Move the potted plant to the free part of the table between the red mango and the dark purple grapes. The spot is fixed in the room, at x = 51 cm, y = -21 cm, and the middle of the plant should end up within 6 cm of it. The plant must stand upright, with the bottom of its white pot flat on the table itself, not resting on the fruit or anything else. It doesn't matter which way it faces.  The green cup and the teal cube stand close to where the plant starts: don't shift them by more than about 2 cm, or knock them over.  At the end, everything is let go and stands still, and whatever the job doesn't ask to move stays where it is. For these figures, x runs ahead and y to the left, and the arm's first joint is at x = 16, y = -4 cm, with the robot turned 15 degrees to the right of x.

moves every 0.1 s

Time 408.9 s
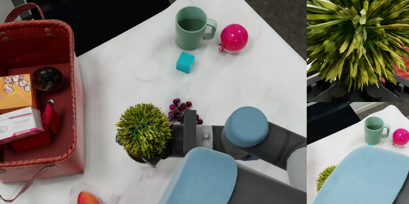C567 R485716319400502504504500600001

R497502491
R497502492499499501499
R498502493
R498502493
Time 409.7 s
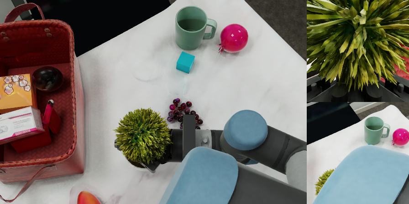C567 R484716316400502503503499600001

R498502494
R498502494
R498502494499500501499
R498502494
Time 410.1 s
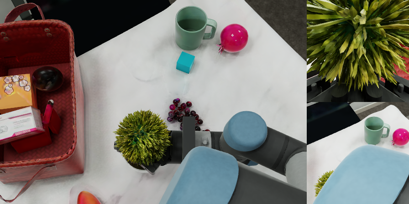C567 R484717315400501503503499600001

R498501494
R498501495
R498501496
R499501497
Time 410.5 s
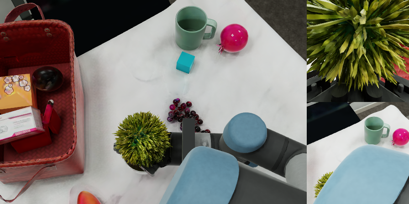C567 R484717314400501503503500600001

R499501497
R499501498
hold
hold
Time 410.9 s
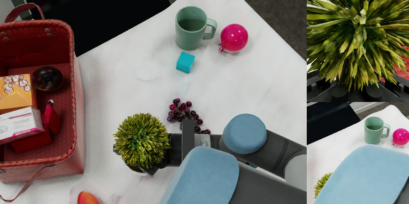C567 R484717314400501503503500600001

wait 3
R500503500
R500506500
R500509500
R500510500
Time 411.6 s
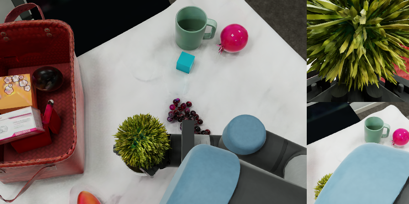C567 R484718314400501503503500600001

R500511500
R500510500
R500509500
R500508500
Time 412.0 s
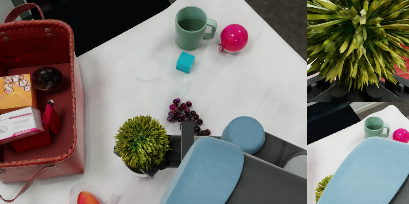C567 R484720314400501503503500600001

R500507500
R500507500
R500507500
R500506500
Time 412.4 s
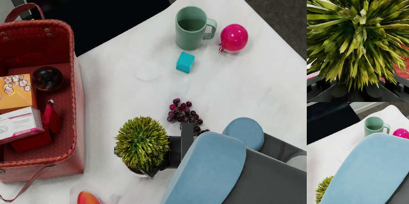C567 R484722314400501503503500600001

R500506500
R500505500
R500505500
R500505500
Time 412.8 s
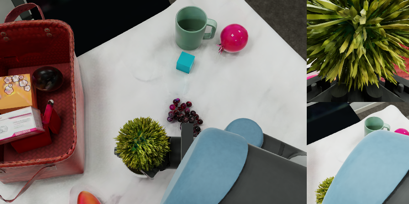C567 R484723314400501503503500600001

R500505500
R500505500
R500505499
R500505499
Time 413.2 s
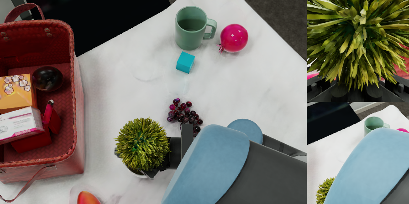C567 R484724314400501503503500600001

R500505499
R500505500
R500504500
R500503500
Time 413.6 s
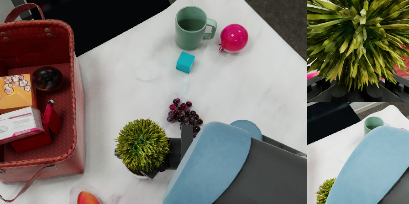C567 R484725314400501503503500600001

hold
hold
hold
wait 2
R500500500500499501520
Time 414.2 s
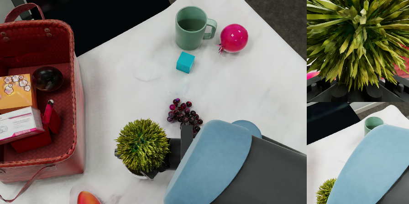C567 R484726314400501503503500600001

R500500500500499501520
R500499500500499501520
R500499500500500500520
R500499500500500500513
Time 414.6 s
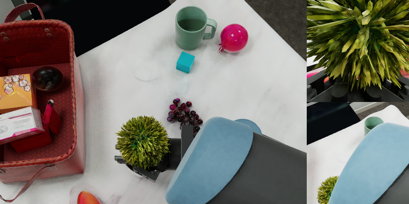C567 R484726314400500502502500600021

hold
hold
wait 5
R503502500
R506504500
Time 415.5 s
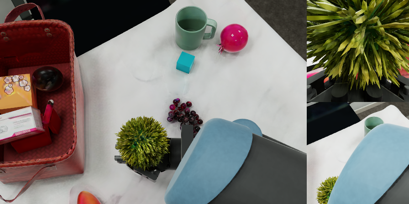C567 R484726314400500502502500600021

R510506500
R512507499
R513507499
R512506499
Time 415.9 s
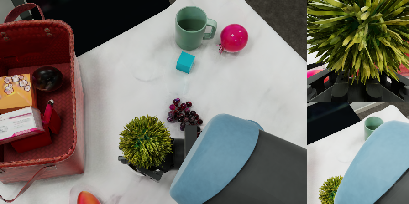C567 R486727314400500502502500600021

R511505499
R511503499
R510502499
R510502500
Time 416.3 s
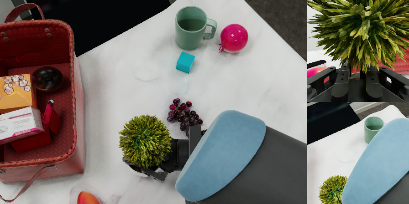C567 R489727313400500502502500600021

R509502500
R509501500
R508501500
R508501500
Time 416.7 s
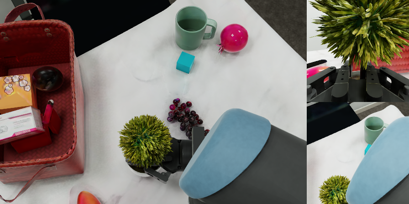C567 R490727313400500502502500600021

R507501501
R507501501
R507501501
R506501501
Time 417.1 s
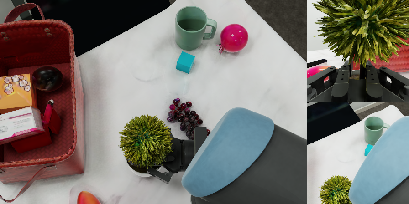C567 R492728313400500502502500600021

R506501501
R506501501
R506501501
R506501501
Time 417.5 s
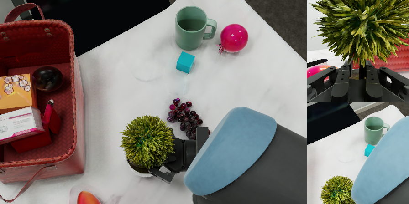C567 R492728313400500502502500600021

R506501501
R506501501
R506501501
R505500501
